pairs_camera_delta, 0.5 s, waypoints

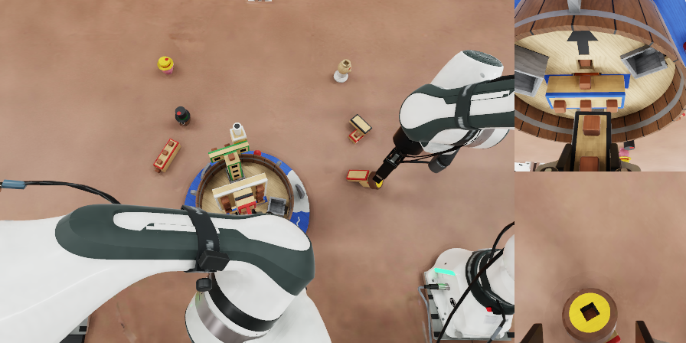R 341 3 815, -18 60 78, -66 51 -55, 76. L -24 94 644, -24 -40 89, -94 31 -12, 32. Camera 849, 0 -32 -95

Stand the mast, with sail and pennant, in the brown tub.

R: position x=-5 y=+22 z=+26 rotation rx=+0.4 ry=+0.5 rz=-0.2 grip=+1 | L: position x=+16 y=+26 z=+54 rotation rx=+0.2 ry=+0.6 rz=-0.6 grip=-32
